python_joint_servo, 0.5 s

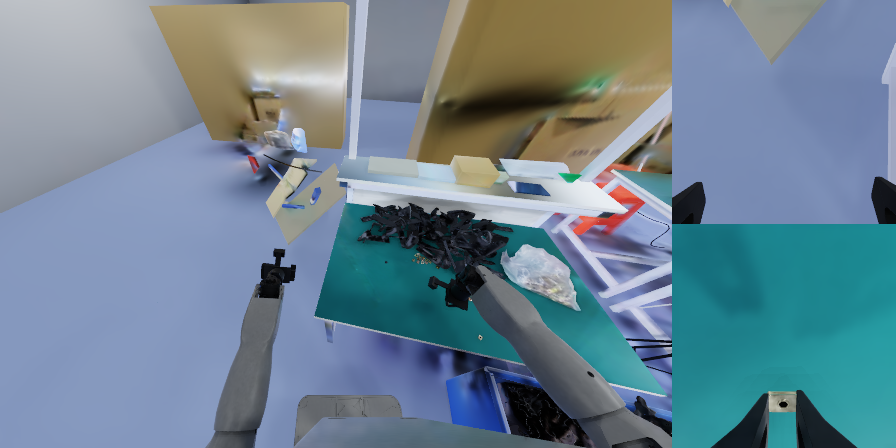R joints 2 -41 12 96 47 -43 84, 450 -394 46, -1 -1 -100, 87 -50 -1, 14. L joints -6 9 1 -97 -1 40 0, 595 305 83, 78 11 -62, 1 -99 -17, 89. Torso joints -275. Base. Camera 157 60 817, 69 0 -72, 0 -100 0
right.servo_j([0.031, -0.716, 0.210, 1.668, 0.819, -0.745, 1.461])
right.gripper.move(0.014)
left.servo_j([-0.101, 0.155, 0.018, -1.696, -0.012, 0.706, -0.006])
left.gripper.move(0.089)
torso.move(-0.275)
base.move(0.000, 0.000, 0.000)

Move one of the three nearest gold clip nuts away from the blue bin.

right.servo_j([-0.058, -0.663, 0.338, 1.679, 0.892, -0.799, 1.507])
right.gripper.move(0.010)
base.move(0.000, 0.000, -0.001)
